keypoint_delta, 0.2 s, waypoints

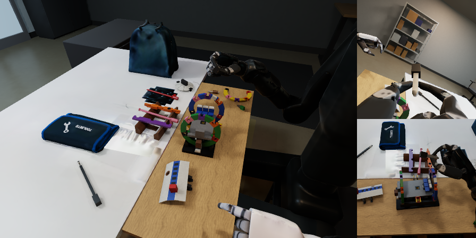R 123 298 617, -45 -5 -89, -77 -49 41, 6, tips 10 97 175, 10 125 184, -6 89 119, -24 94 123, -44 99 121. L 99 422 221, -61 50 62, -71 -69 -14, 31, tips -14 100 176, -12 154 180, 3 103 116, 23 104 115, 41 111 118. Camera 570, 0 63 77, 100 0 0

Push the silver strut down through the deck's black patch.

R490509500511466500518477496t500499500i500500500r500500500 L501501499496496499503503501t500501500i500500500
